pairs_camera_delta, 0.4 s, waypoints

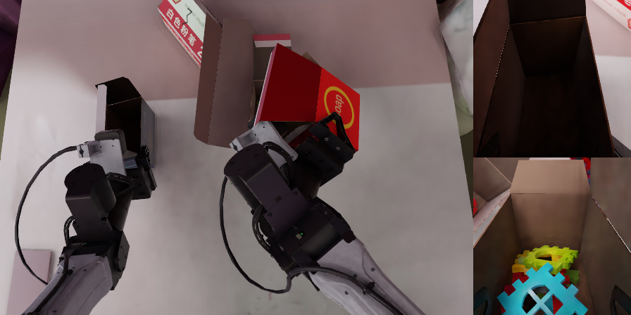R 119 -34 711, 33 -64 69, 53 -48 -70, 81. L -199 -5 858, 2 -64 77, 99 -11 -11, 65. Camera 873, -10 -25 -96

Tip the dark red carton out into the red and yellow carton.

R: position x=+3 y=-2 z=-6 rotation rx=+0.9 ry=+1.4 rz=+1.1 grip=-6 | L: position x=-7 y=-3 z=+6 rotation rx=+3.1 ry=-2.8 rz=-1.5 grip=-5
